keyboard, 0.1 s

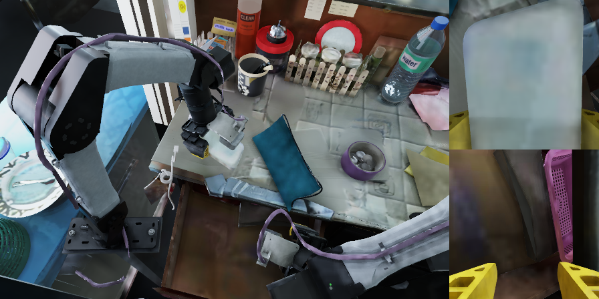R 171 664 174, -10 78 61, 29 -57 77, 46. L -14 575 397, 23 97 -13, -57 3 -82, 74. Camera 651, 2 84 55, 100 -2 0

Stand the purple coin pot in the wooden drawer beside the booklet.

R> d6 r11 w2 k1 e1 j1 x1 L> d1 f1 s7 q1 x41
